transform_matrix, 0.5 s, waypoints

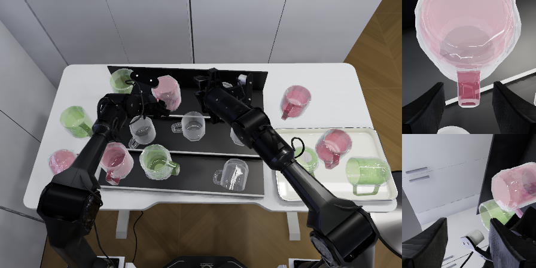R 436 18 299, 76 52 -39, -43 -4 -90, 37. L 482 163 140, 54 -22 -81, -38 -92 0, 44. Camera -7 -7 881, 46 3 -89, 2 -100 -2
right matrix: 0.491 -0.427 0.759 0.436 -0.850 -0.045 0.524 0.018 -0.190 -0.903 -0.385 0.299; gripper: 0.037
left matrix: 0.753 -0.381 0.537 0.482 -0.311 -0.925 -0.220 0.163 0.580 -0.001 -0.815 0.140; gripper: 0.044

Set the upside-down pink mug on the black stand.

right matrix: 0.490 -0.428 0.759 0.436 -0.851 -0.043 0.524 0.018 -0.192 -0.903 -0.385 0.299
left matrix: 0.755 -0.377 0.536 0.483 -0.311 -0.926 -0.213 0.162 0.577 -0.006 -0.817 0.134; gripper: 0.000
